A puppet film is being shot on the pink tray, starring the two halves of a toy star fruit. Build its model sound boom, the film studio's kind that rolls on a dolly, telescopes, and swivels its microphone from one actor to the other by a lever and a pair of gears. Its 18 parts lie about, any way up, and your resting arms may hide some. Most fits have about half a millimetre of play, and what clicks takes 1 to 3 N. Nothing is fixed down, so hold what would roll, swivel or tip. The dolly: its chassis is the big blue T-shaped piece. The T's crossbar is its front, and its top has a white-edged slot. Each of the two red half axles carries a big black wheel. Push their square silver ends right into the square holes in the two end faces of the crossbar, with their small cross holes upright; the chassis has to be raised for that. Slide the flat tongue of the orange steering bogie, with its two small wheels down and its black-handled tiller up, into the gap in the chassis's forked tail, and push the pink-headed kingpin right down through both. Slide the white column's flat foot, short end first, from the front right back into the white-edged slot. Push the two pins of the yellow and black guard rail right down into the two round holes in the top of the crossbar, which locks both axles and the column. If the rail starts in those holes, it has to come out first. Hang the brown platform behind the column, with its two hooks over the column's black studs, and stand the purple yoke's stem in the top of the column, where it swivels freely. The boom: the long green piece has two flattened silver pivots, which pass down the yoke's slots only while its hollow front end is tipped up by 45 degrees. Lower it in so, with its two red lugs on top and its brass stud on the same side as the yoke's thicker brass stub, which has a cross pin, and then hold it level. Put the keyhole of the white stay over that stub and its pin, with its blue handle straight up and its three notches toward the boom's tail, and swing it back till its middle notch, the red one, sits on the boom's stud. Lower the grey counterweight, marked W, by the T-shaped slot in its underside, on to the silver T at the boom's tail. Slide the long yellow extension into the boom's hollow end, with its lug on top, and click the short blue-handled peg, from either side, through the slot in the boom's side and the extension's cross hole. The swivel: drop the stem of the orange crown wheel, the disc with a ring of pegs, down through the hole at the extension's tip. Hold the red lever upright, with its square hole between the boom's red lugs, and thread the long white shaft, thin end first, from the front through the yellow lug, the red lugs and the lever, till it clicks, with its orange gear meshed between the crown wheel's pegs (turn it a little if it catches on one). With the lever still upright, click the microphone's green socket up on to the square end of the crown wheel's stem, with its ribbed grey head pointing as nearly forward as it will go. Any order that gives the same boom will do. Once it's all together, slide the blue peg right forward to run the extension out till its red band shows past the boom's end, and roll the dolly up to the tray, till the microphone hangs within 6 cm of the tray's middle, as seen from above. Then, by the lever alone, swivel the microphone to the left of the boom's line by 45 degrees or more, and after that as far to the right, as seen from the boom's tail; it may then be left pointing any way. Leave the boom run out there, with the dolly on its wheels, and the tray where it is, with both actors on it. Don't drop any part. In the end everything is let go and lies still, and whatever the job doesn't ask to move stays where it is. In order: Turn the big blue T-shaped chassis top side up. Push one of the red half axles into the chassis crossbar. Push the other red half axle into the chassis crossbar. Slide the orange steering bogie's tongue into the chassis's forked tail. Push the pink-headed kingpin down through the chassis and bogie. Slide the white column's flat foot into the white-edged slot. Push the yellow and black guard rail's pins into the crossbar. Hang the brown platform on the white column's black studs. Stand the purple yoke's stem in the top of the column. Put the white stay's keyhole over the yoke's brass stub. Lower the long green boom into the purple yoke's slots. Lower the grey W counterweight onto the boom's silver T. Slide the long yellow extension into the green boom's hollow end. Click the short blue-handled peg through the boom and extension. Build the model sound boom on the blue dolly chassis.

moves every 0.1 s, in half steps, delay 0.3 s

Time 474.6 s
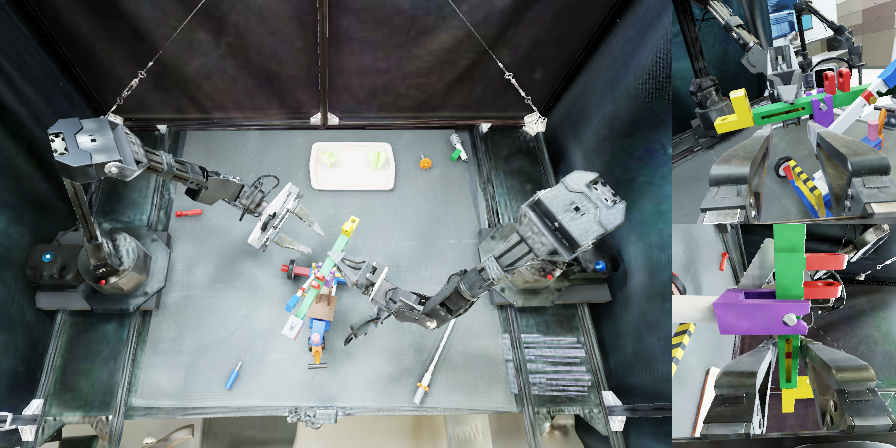C566 R495696324413499550498400495018 L490698328580493440442520421034

L461526444544518515500
L460526446542516514500
L461524448541516516500
L460526446541516516500
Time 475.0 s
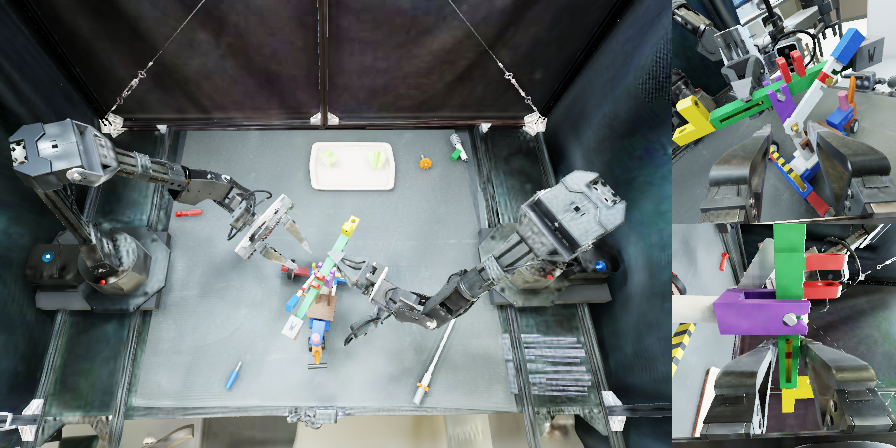C566 R495696324413499550498400495018 L483702320573516434433534434034

L461526448541516516500
L460528450541516516500
L462526451542516514500
L463528454544516515500
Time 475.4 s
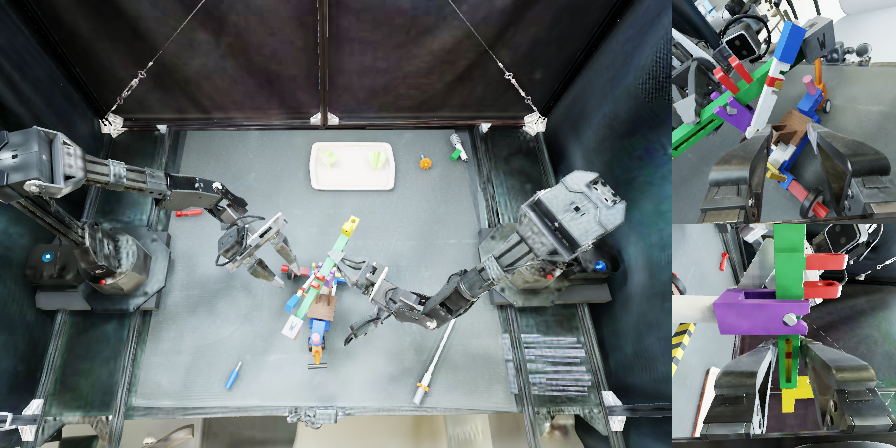C566 R495696324413499550498400495018 L478706312566536434425541449034

L462528451544518515500
L464526452545518513500
L470520454544516510500
L473516456544518508500
